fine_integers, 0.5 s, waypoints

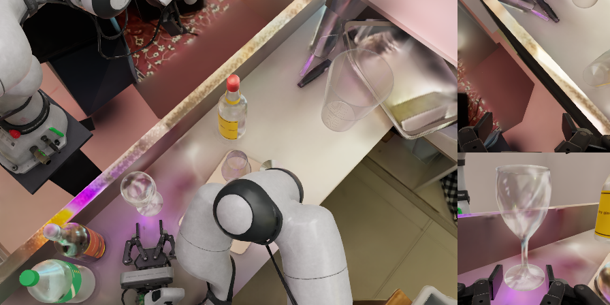R -12 25 58, 67 73 -13, 73 -68 0, 57. L 407 251 307, 30 -15 -94, -71 -70 -12, 86. Camera -26 -257 1213, 25 21 -95, 64 -77 0
-1210,2491,5824,-18636,-8122,-16318,5667,40691,25063,30713,28282,-12117,5339,8580

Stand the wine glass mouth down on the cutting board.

-1180,2560,6062,-18498,-8201,-16365,5640,40683,25411,30312,28411,-11976,5152,8617
